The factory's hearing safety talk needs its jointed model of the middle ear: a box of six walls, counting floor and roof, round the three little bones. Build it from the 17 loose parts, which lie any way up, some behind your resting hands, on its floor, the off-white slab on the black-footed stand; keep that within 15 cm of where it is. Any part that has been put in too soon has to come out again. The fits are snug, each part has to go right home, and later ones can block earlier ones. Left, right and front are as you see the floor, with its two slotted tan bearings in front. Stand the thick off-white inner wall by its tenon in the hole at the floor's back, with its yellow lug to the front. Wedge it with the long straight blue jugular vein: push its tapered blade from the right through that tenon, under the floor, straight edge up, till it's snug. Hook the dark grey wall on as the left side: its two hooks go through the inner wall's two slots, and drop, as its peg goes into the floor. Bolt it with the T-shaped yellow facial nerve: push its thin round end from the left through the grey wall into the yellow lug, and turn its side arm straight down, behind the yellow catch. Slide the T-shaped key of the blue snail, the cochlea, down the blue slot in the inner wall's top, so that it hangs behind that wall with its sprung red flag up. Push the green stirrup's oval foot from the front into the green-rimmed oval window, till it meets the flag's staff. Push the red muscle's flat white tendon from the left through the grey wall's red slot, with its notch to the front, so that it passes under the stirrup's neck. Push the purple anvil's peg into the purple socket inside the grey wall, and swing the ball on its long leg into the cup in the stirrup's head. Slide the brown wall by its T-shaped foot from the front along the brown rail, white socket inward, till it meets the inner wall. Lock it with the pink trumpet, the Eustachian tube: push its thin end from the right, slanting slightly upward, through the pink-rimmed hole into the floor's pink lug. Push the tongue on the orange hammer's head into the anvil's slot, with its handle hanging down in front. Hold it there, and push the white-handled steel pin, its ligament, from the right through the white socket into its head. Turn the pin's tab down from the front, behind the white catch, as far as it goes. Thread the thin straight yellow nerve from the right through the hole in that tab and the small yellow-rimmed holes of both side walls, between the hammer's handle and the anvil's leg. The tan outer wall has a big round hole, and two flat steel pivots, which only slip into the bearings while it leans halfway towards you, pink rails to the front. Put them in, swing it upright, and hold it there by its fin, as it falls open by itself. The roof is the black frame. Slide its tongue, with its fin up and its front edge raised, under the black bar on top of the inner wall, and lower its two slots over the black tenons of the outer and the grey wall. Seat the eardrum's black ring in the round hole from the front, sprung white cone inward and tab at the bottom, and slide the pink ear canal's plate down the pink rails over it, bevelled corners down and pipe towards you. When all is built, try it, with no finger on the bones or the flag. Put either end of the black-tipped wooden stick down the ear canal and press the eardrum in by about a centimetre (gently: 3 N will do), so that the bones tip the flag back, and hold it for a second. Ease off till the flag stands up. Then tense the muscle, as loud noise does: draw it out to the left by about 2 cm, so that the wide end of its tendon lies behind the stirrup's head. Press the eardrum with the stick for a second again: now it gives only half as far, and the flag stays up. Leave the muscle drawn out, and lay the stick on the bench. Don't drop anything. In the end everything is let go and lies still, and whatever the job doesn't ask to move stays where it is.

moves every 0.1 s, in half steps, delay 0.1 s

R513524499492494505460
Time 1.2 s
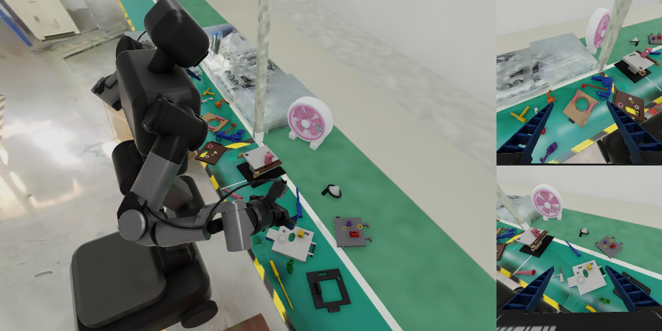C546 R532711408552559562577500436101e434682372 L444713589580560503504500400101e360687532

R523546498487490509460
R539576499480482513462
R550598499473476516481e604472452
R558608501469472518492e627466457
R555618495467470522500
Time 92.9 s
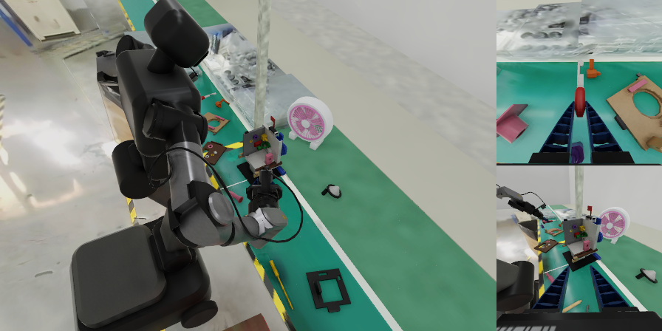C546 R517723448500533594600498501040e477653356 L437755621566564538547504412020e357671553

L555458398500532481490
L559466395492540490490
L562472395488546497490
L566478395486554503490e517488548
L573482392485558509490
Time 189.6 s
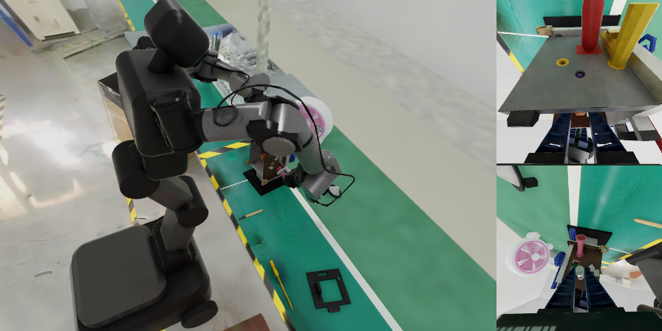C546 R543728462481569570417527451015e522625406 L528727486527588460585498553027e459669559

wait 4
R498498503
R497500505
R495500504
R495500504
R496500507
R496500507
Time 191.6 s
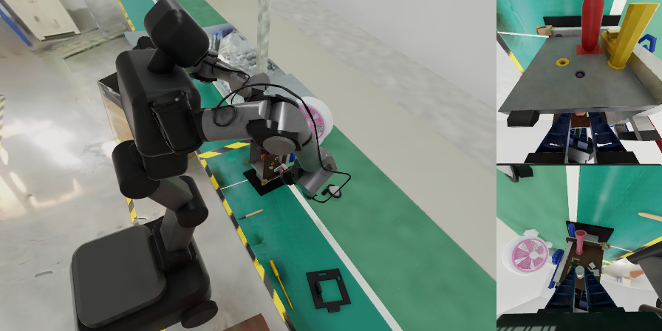C546 R540728466481569570417527451015e522624406 L528727486527588460585498553027e459669559

R500500504
hold
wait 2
R497500508
R493500515
R489498517
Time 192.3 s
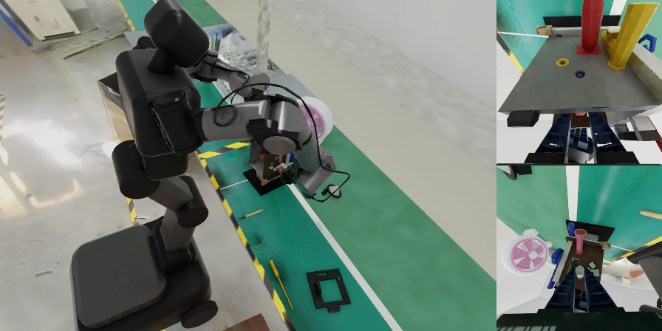C546 R539728467481569570417527451015e522624407 L528727486527588460585498553027e459669559

R492498516
R492498516
R491498518
R492498516
R494498513
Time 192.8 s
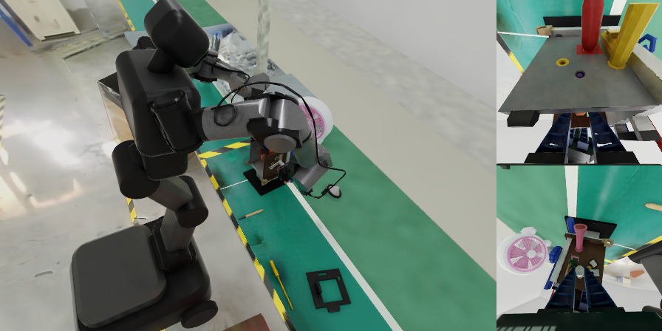C546 R537728470481569570417527451015e522623408 L528727486527588460585498553027e459669559

R495498511
R495498511
R494498510
R494498510
R495498511
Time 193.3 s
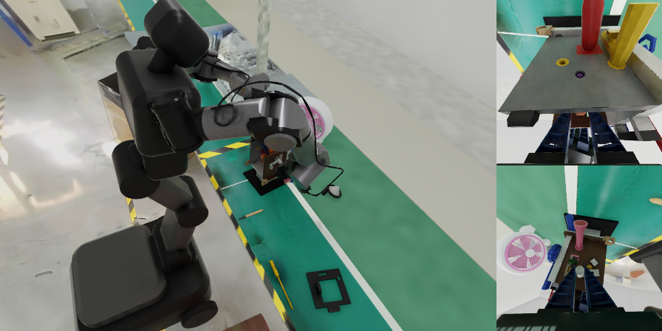C546 R536728473481569570417527451015e522623408 L528727486527588460585498553027e459669559

R494498513
R496498510
R500498504
hold
hold
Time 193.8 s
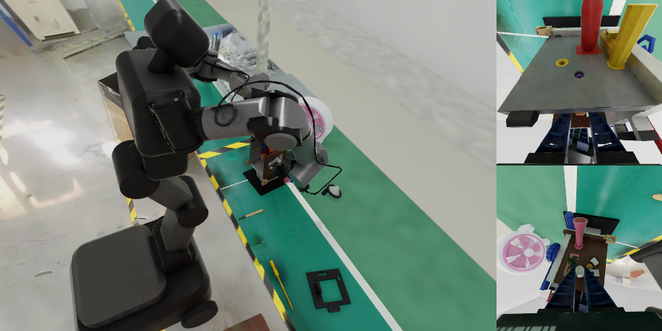C546 R535728474481569570417527451015e522623408 L528727486527588460585498553027e459669559

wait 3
R501498503506498490490
R501498503513498480490
R500498500518502476490
R500498500519504474490
R500498500519504474490
R499498502521504475490
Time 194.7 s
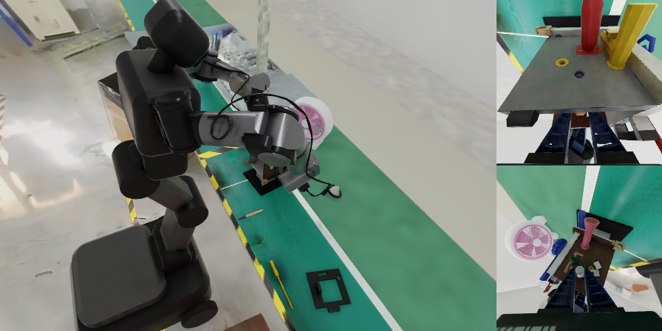C546 R536728475494562578427550454015e520627397 L528727486527588460585498553027e459669559

R498498499519504477490
R498500499518502476490
R498500499518502476490
R498500499517502477490
R498500499509502489490
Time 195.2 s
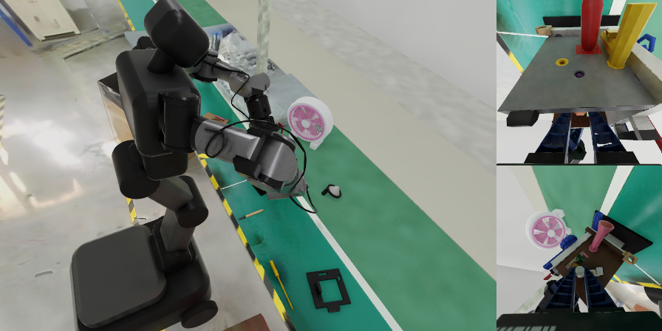C546 R536728475508549587442573464015e516636386 L528727486527588460585498553027e459669559

hold
hold
hold
R498500499502502501519 L500500500500500500518
R498500499502500501519 L500500500500500500518
R498500499500500500516 L500500500500500500515
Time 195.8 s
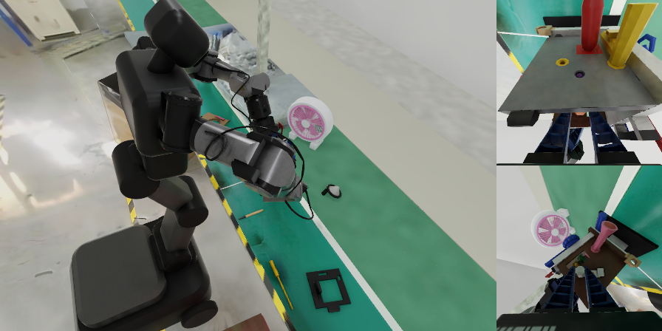C546 R536727475510545589444576468024e515638384 L528727486527588460585498553035e459669559

R498506496
R496504495
R496506495
R496506495
R493494474 L494478510
R491482451 L486454522
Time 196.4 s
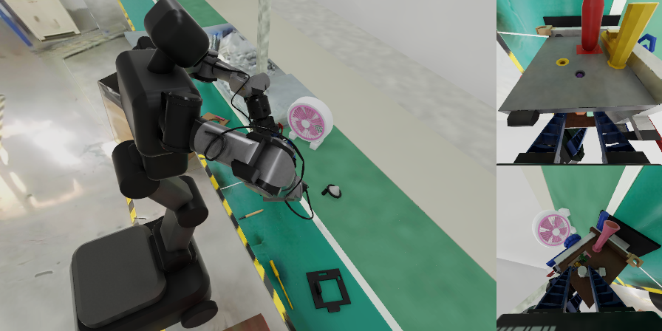C546 R536726475511545589444576468033e514637383 L527727486526588460585499553043e459668560

R493484425496500502500 L486430522496496500500
R492490415495502504500 L483420515492494502500
R499524397485504512511 L484424473474484507500
R500554388481506519511 L490430434458474511500
R503566379474508522506 L489442427447470516500
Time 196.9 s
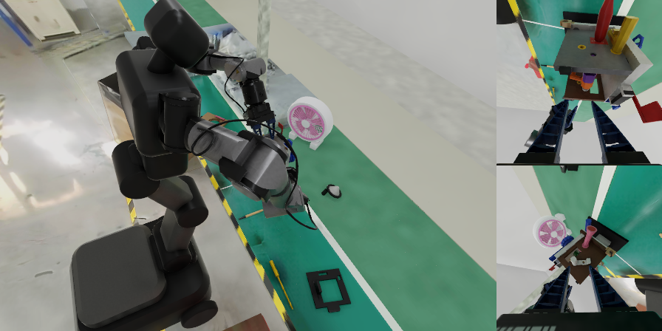C546 R534726456509550586438571465040e509631376 L522710485526583451580510560043e455665565

R498566373472510525500 L493446436444468521500
R500558370472510525500 L498454458445468524500
R501554368471510527500 L501460472445468524500
R500550365471510527500 L505470492445466527500
R500546365472510525500 L506476499444468528500
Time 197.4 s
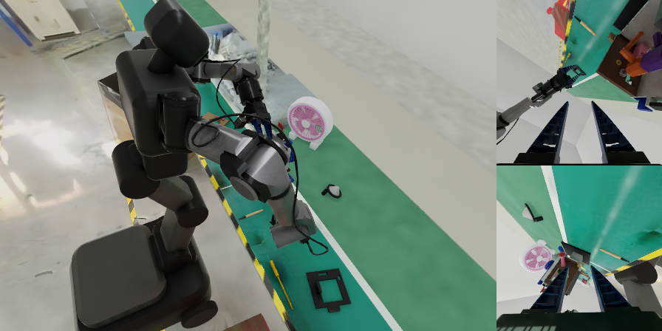C546 R535739425502569573421545459043e509632377 L521698472530557424554556563043e448676564

R493546361473510528500 L508480510446468530500
R488544362473510528500 L508486517447468531500
R480544360473510528500e502556501 L508490524448470533500
R476542359473512528500e495572497 L508492529448470533500
R469544376475510524500 L510494537447470535500
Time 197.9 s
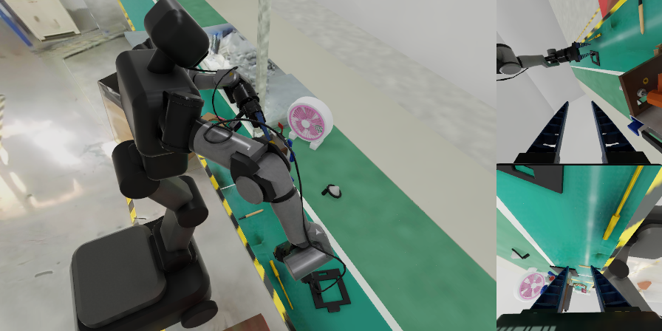C546 R535748392491581558409517462043e511642379 L523694475541527413518591537043e433689562

R463548391476508523500 L506498539448472538500
R466554445483504515500 L505502541449472539500
R471560493491500506500 L504502543450474537500e440536467
R487536513 L498502541452476538500e442530468
R489514502 L497502543451476540500
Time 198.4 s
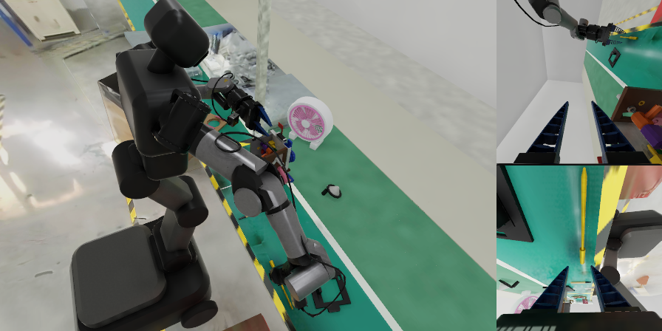C546 R529760379483586548406501466043e509657380 L523694484557504418480598491043e419698556

R494504494 L490502541453478541500
R494502494 L486504541453482541500
R497502493 L479504541454484542500
R497502493 L474506541454484547500
R496502495 L464506534456488548500
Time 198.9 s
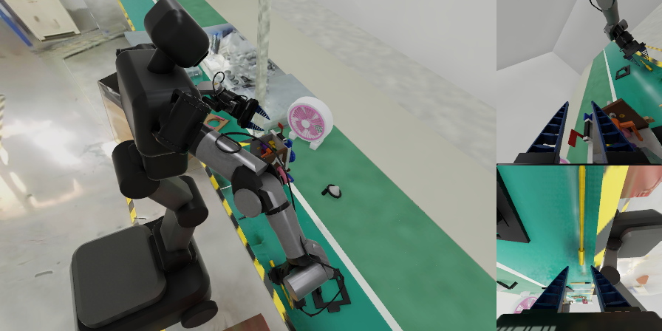C546 R529760379483586548406501466043e509658380 L520694494571495429451569447043e405699555

R495502497 L454508528457492549500
R496502495 L437510521460494553500
R497502493 L424512516461498554500e429452533
R496502495 L403524519468498553500e411440524
R494502494 L391530530475496551500
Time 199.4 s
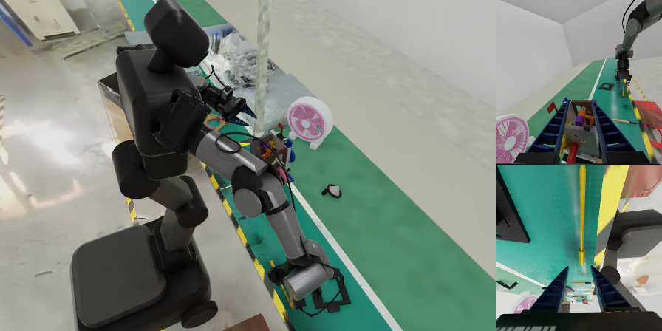C546 R529761379483586548406501466043e509658380 L504696500575504434434515426043e388690562

R496502495 L396552548491488540500
R496502495 L409572565505480529500
R494502494 L426586572512474519500
R496502495 L434590570515472514500
R497502493 L449578551510478511500
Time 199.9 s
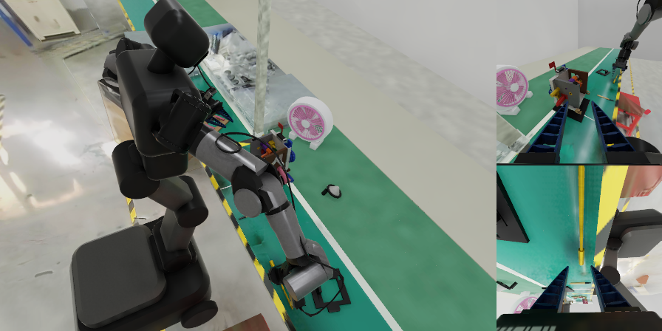C546 R529761379483586548406501466043e509658380 L482712513581523446445497417043e364675558

R497502493 L456562532505484508500
R496502495 L478532517501492503500
R496502495 L493510507
R496502495 L501500506
R496502495 L500500504
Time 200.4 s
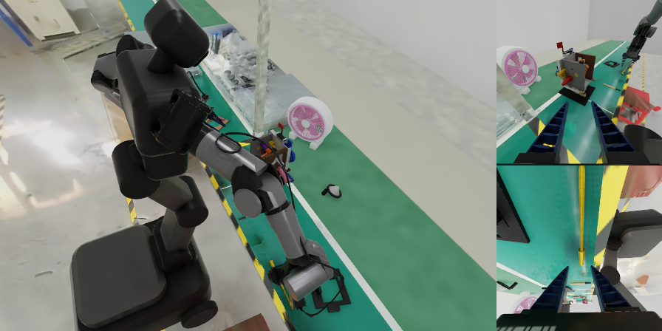C546 R529760379483586548406501466043e509658380 L475721518584528454453497412043e356674547

R496502495
R496502495
R495502497
R493502496
R496502495e505504508
R497502493e503506507
R494504491
R495502492
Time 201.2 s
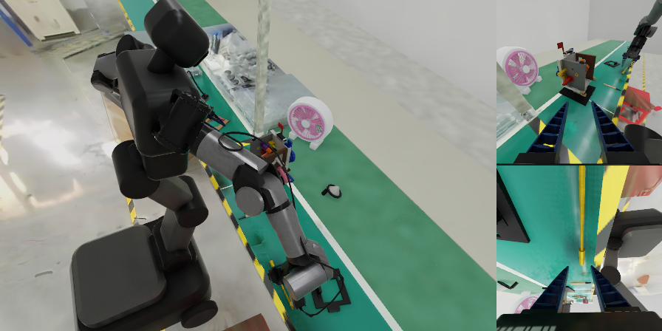C546 R529761379483586548406501466043e510658381 L475721519584528454453498412043e356674547

R494502494
R494502494
R494502494
R495502492
R495502492
R495502492
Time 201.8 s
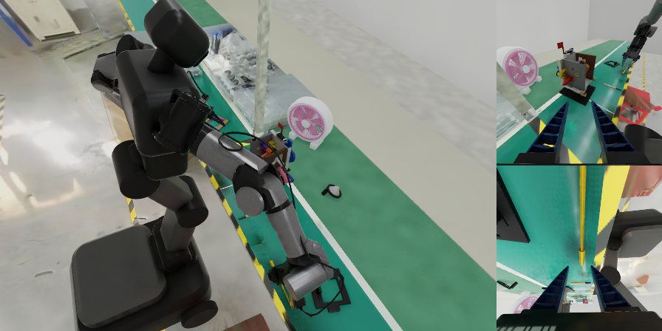C546 R529761379483586548406501466043e510658381 L475721519584528454453498412043e356674547

R494502494
R494502494
R494502494
R495502492
R495502492
R495502492
R495502492
R495502492
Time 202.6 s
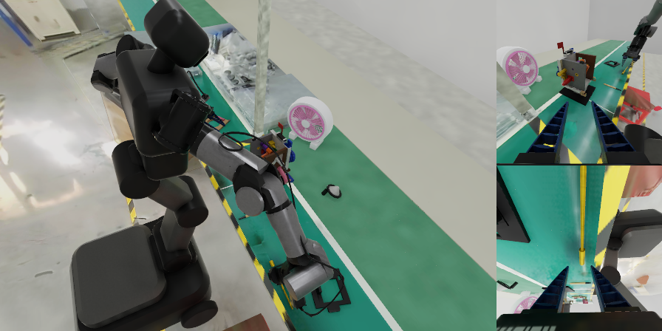C546 R529761379483586548406501466043e510658381 L475721519584528454453498412043e356674547

R494502494
R494502494
R494502494
R494502494
R494502494
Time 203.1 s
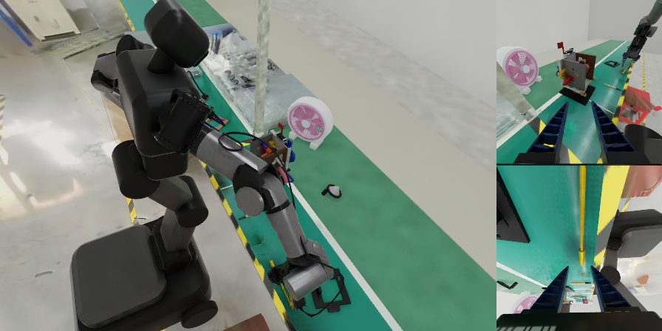C546 R529761379483586548406501466043e510658381 L475721519584528454453498412043e356674547

R497502493
R497500493
R495502492
R495502492
R491500499482500495500
R489498507469500490500
R492484528457498482500e528342520
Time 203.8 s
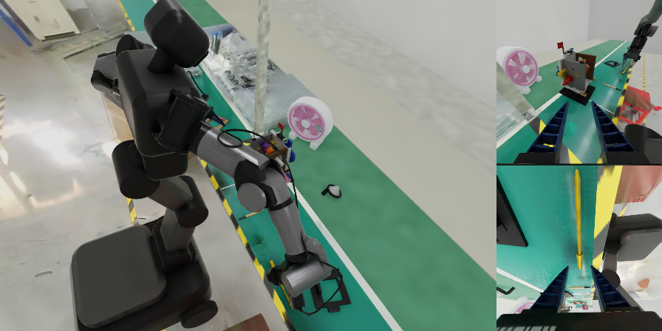C546 R528762377485590540406500466043e512651383 L475721519584528454453498412043e356674547

R491478540449498480500e515356529
R489476543444498476500
R489476543440498476500
R484476540437496476500
R482476536434494477500
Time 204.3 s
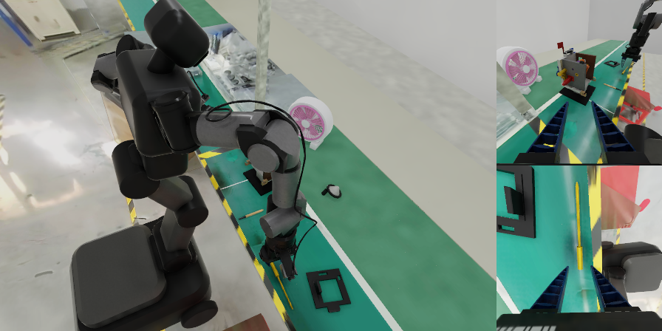C546 R526759383502600495406501467043e517625394 L475721519584528454453498412043e356674547

R479480537434496477500
R477484540436494478500
R476496527440494483500
R482506517441494484500e502610594
R500526493466494490500e502592501
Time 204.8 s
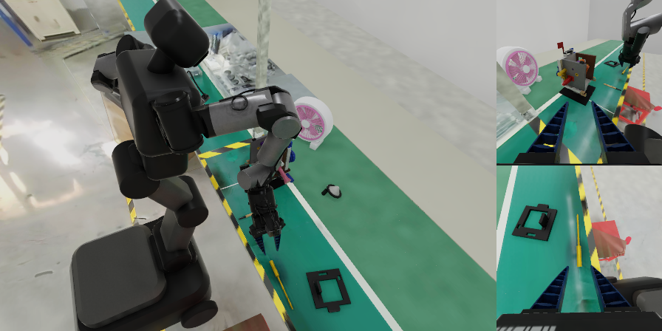C546 R524754390523578441406501465043e525633429 L475721519584528454453498412043e356674547

R497548472491500499500
R504526464
R500506481e500510481
R503498492e502500485
R500500496
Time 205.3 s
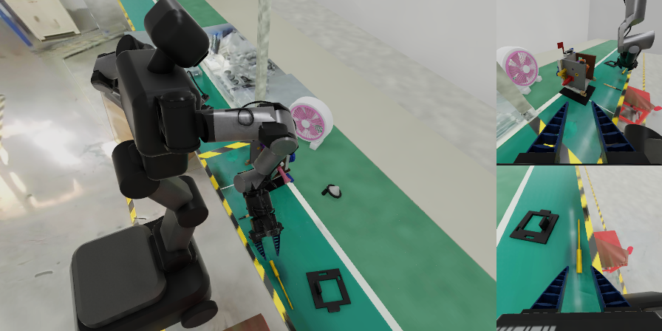C546 R524760388525572435407500464043e525646427 L475721519584528454453498412043e356674547

R500500496
R500498493
R502498494
R502498494
R502498494
R502498494
R502498494
R500498496
R500498496
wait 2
R505512484
R510524473500502500500
R509526468e499524450
R508526472e497524441
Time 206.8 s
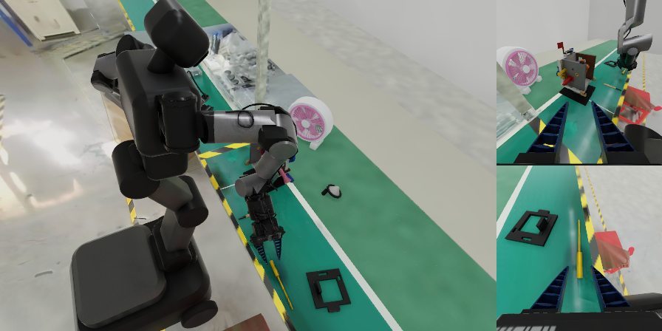C546 R526763384525571435407500464043e525648425 L475721519584528454453498412043e356674547

R503528476
R504526479
R506524480
R507524478e490522456
R504514486500502500460e492516460
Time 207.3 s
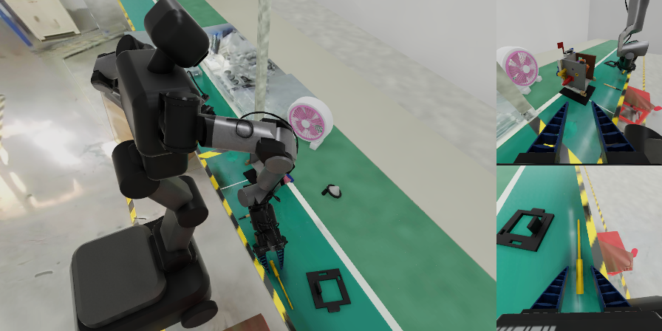C546 R528769378525571435407500464043e524653417 L475721519584528454453498412043e356674547

R496506495502506501460
R498502503502502501471
R501502503501500498489
R502502504501500498489
R498500503500500500489
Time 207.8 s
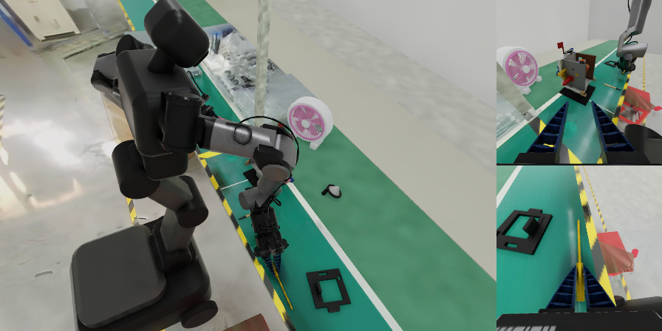C546 R528770377524571434406500466013e523655412 L475721519584528454453498412043e356674547

R498484503
R500466504
R503456502
R503456502e500462467
R503474502e498478473
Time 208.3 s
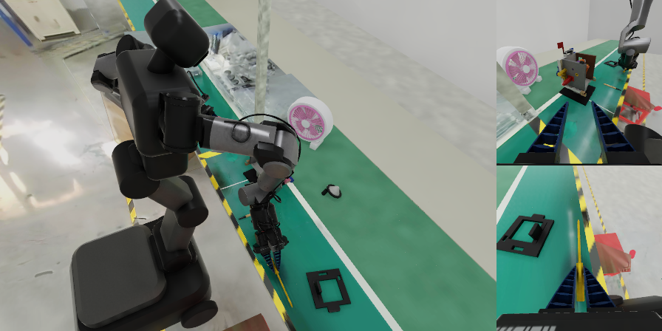C546 R528764377524571434406500465013e524650410 L475721519584528454453498412043e356674547

R501492506
R501500506
R501500506
R501500506
R501500506
R501500506
R502500504
R502500504
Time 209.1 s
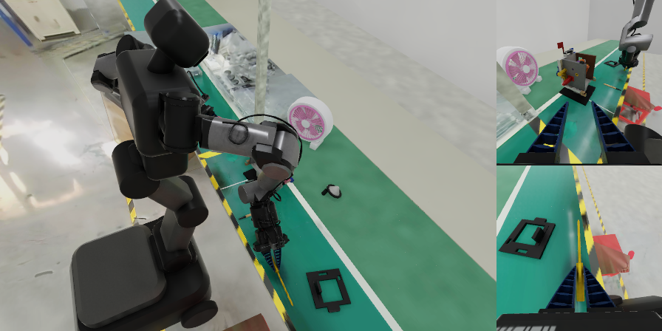C546 R528761377524571434406500466013e524647407 L475721519584528454453498412043e356674547

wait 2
R525488509503504492490
R549476517503506483490
R568442524509518468490
R573416527516528460490
R558396528524536458490
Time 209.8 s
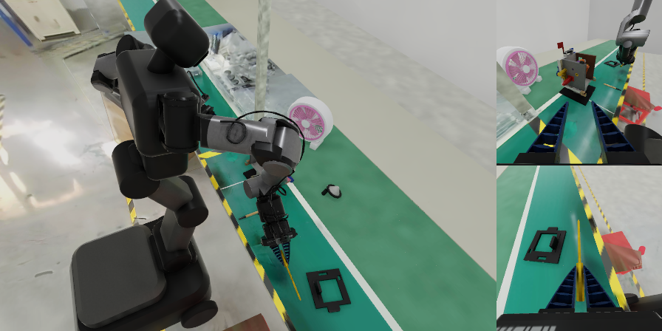C546 R537753380529570435405516475013e523641404 L475721519584528454453498412043e356674547

R542386524530544460490
R521390516537548464490
R513396513540548466490
R497410505543548473490
R490422505547548475490
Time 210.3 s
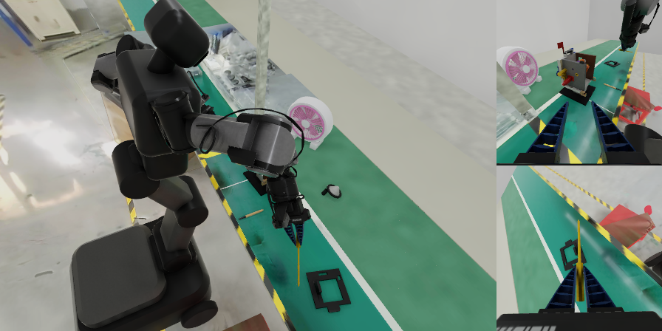C546 R543727384528578444414546522013e510622383 L475721519584528454453498412043e356674547

R481440500549548479490
R479452499552546481490
R476468497555546485490
R475480498556544486490
R475494498557544489490
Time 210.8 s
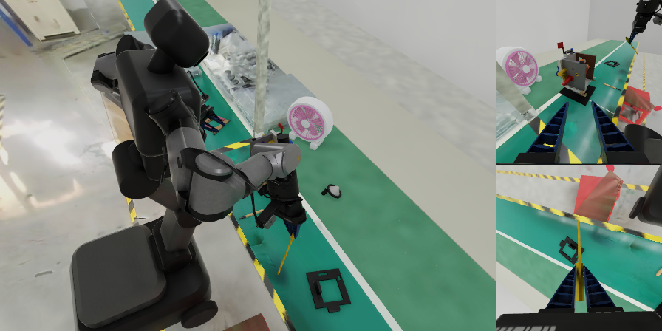C546 R537715383523594473441535573013e479627358 L475721519584528454453498412043e356674547

R475502498558542491490
R479514499556540493490
R482524503558540494490
R484538511560538498490
R486548515562536499490
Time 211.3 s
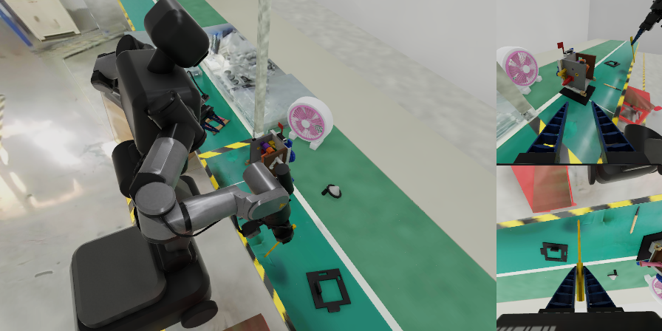C546 R532718385526595515472492596013e452642352 L475721519584528454453498412043e356674547

R496558526564532500490
R503564537564528503490
R517566558568522505490
R528566572568520505490
R542558595567512507490
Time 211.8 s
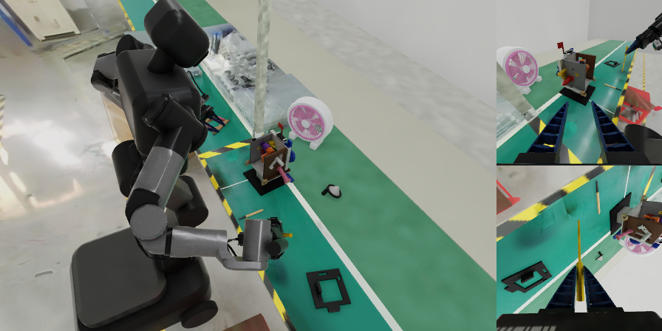C546 R532732395533574559495439579013e446663358 L475721519584528454453498412043e356674547

R550548612568506508490
R558524625566498504490
R560508630563494505490
R555480627562492504490
R546464622561490505490
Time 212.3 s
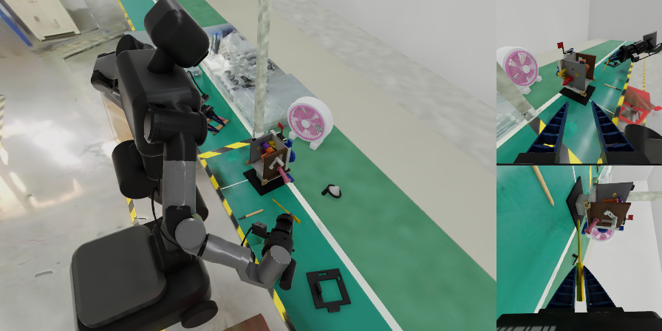C546 R544740423530531590500406533013e464688373 L475721519584528454453498412043e356674547

R529460599550490503490
R517462582537492502490
R495478563521496501490
R480494554507498500490
R482502529
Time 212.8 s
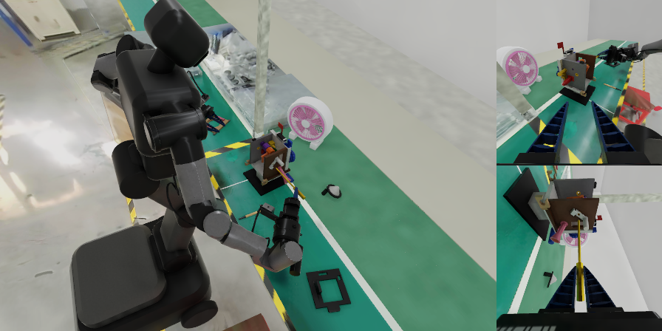C546 R548731445524501597501400500013e478696387 L475721519584528454453498412043e356674547

R490504508
hold
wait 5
R499500502
R497500505
R496500507
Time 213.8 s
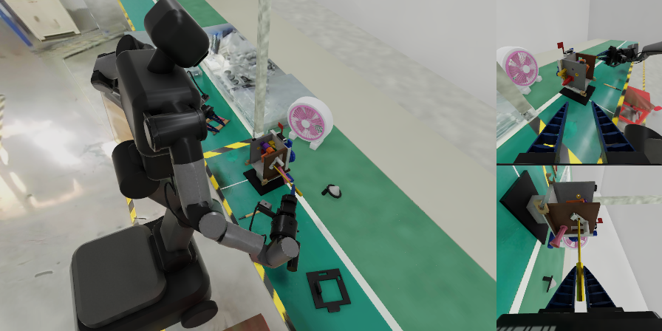C546 R546732447523501597501400500013e475697388 L475721519584528454453498412043e356674547

R497500505
R497500505
R497500505
R496500507
R497500505
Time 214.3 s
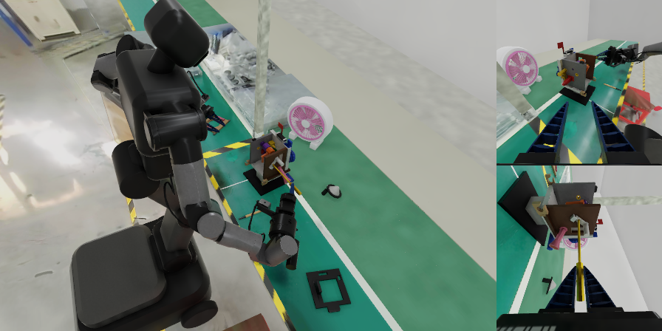C546 R545732449523501597501400500013e473697388 L475721519584528454453498412043e356674547

R495500504
R497500505
R496500507
R497500505
R495500504
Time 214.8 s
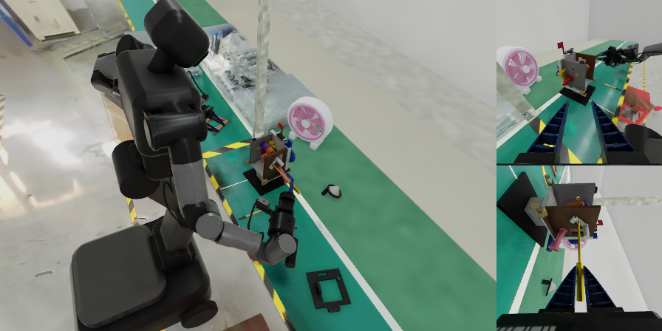C546 R545731450524501597501400500013e472698388 L475721519584528454453498412043e356674547

R496500507
R496500507502500501490
R497500505
R495500504
R496500507
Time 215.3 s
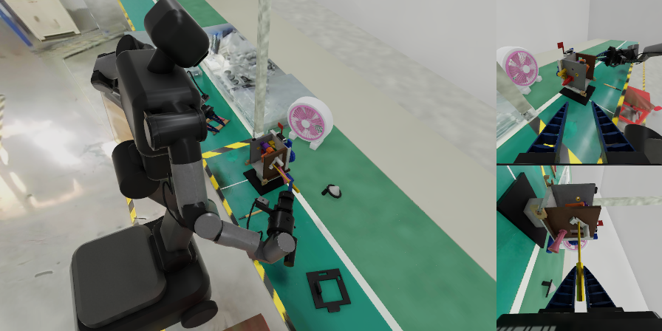C546 R544732451524500597501400500013e471698388 L475721519584528454453498412043e356674547

R495500508
R497498505
hold
hold
hold
